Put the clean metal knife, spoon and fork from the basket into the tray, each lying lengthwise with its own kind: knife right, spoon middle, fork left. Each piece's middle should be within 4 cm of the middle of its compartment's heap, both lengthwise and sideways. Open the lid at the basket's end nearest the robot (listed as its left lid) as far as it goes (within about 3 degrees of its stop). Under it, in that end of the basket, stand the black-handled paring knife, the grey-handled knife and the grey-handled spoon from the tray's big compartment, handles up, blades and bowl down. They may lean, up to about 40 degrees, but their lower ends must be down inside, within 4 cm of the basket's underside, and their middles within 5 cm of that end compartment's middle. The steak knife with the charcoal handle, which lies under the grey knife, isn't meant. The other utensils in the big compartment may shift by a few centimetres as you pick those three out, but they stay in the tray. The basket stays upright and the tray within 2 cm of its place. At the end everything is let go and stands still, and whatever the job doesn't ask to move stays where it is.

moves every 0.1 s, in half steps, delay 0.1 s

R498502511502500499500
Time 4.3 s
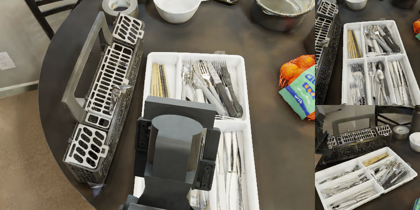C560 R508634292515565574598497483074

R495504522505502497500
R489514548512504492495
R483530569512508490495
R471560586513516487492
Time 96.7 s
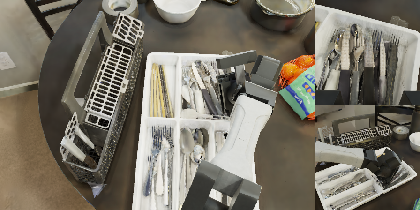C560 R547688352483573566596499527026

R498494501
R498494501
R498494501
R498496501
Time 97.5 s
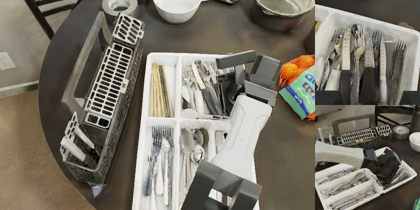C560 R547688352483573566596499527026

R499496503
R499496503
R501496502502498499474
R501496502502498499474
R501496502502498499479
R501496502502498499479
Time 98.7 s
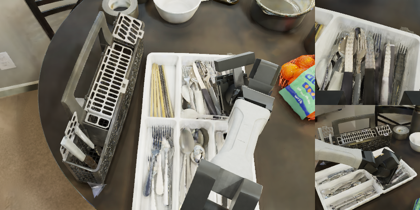C560 R546688353481568571596497528022

R493394519524500511490
R494376506522502507490
R496368491519502504490
R488382464517502503490
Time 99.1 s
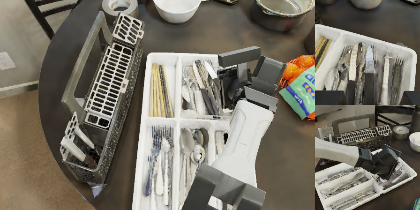C560 R544678354479561577596499528022

R480406444514502503490
R485444448508504504482
R495474460503504505482
R500500500500500500482
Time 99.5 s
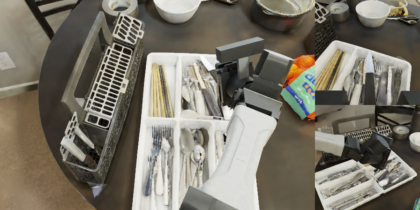C560 R539662347478554581596496529019

R500500500
R504498502
R509498503
R509498503
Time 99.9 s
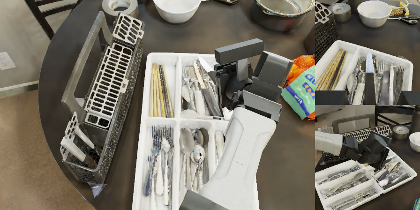C560 R538662346477555581596497529019

R499492503499504503490
R488488503498504508490
R469476497492512520490
R453462495487516530490
R434434491482526541490
R425404492482536548490
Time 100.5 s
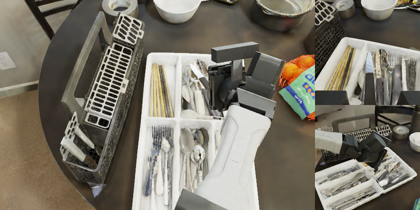C560 R531664343473560575596512525019

R408374484475548557490
R395360476469556566490
R390356467464564569490
R389360463458570571490
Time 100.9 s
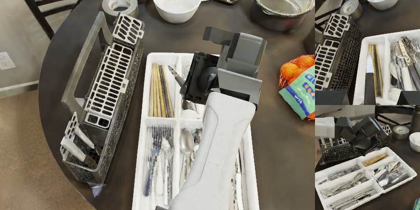C560 R513650337467566567590544501019

R393366454453576570490
R396368451451578568490
R399374442446586567490
R402378438443590566490
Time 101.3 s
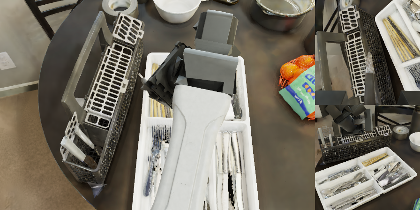C560 R491631325463574556564564457019

R410400433438598562490
R416418431434602560490
R434452433434602553490
R451484437434600549490
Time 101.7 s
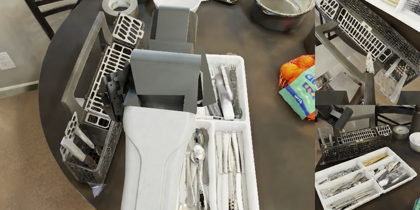C560 R473614310461580546518555419019

R472514454438588536490
R485528469442578529490
R496554498454558514490
R501574516459540503490
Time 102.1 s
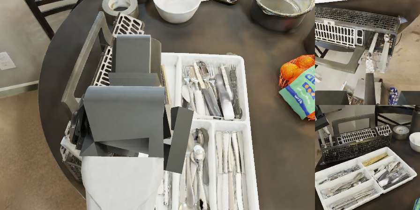C560 R465614300461585535476528407019

R505594533464522493490
R505610547468512488490
R505628552466506484490
R505630552467502483490
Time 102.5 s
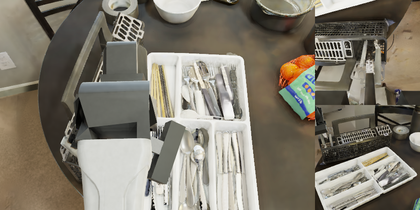C560 R463624303465590524468513406019

R506610542475500483490
R508594533483500485490
R507580524490500485490
R507578517492498484490
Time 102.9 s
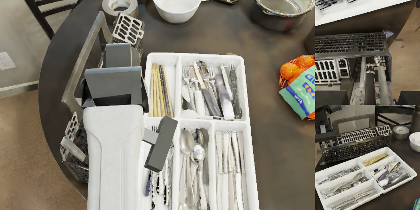C560 R462638308470594514469504405019

R497572514488496479490
R490566514488492474490
R487552516490492473490
R492534520492494474490
